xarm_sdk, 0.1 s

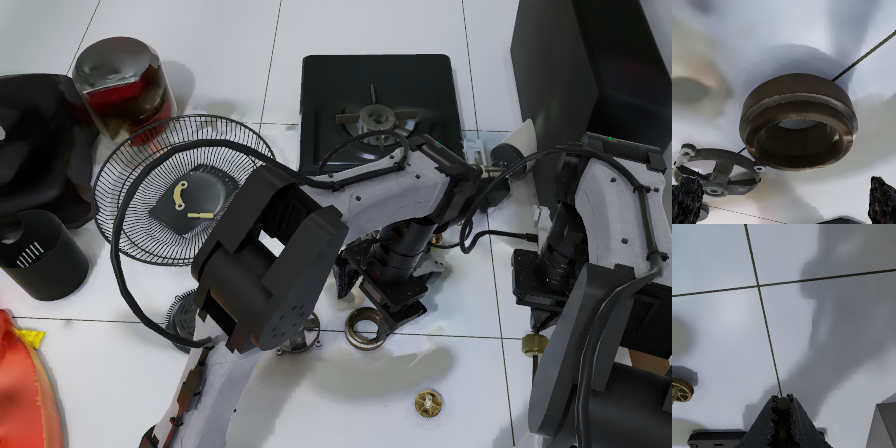R 237 -231 105, -21 1 -98, -7 -100 0, 6. L 246 -12 56, -27 26 -93, -72 -70 1, 81. Camera -96 -17 779, 55 7 -83, 12 -99 0
right.set_servo_cartesian([237.4, -230.8, 105.4, -179.9, 12.1, -3.8])
right.set_gripper_position(56)
left.set_servo_cartesian([245.9, -12.2, 56.1, 179.3, 22.3, -46.1])
left.set_gripper_position(734)

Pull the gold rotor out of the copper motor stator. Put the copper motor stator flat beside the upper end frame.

right.set_servo_cartesian([238.1, -227.8, 105.6, -180.0, 12.1, 4.0])
right.set_gripper_position(0)
left.set_servo_cartesian([264.5, 23.4, 88.0, 178.6, 16.4, -50.9])
left.set_gripper_position(741)
